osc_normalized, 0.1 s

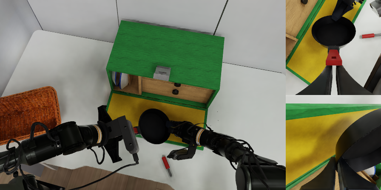R 326 -89 90, 34 76 -56, -34 65 68, 3. L 225 54 237, 41 -43 -80, -86 -48 -18, 5. Camera 12 -48 990, 42 8 -91, 20 -98 0

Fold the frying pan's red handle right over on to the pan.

[0.000, 0.000, 0.000, 0.000, 0.000, 0.000, 1.00, 0.030, -0.058, 0.006, 0.013, 0.008, 0.007, 0.91]
